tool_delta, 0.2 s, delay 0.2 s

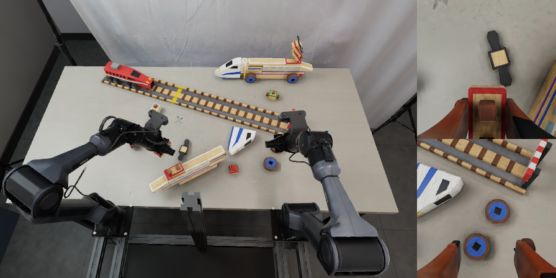R 240 731 413, -4 87 50, 100 0 8, 51. L -172 782 432, 28 91 30, 83 -7 -56, 31. Camera 903, -1 86 50, 100 2 0

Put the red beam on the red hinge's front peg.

R500500500500500500501 L514561465474504528487
